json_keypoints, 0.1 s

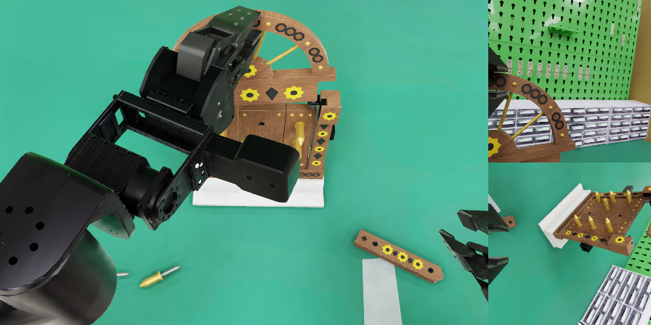R 423 -204 185, 68 45 -58, 65 -73 21, 27. L 558 58 389, 87 -48 -7, -10 -5 -99, 20. Camera 140 55 832, 50 0 -86, 1 -100 0
{"right": {"points": [340.6, -257.4, 253.8, 407.2, -186.5, 179.6, 438.2, -221.0, 189.6]}, "left": {"points": [453.3, 115.9, 397.2, 556.1, 57.1, 369.5, 560.3, 59.2, 409.1]}}

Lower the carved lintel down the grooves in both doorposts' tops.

{"right": {"points": [340.9, -257.5, 254.0, 407.3, -186.4, 179.7, 438.7, -221.3, 189.9]}, "left": {"points": [455.5, 103.4, 396.7, 559.1, 43.7, 382.6, 560.2, 44.2, 402.5]}}
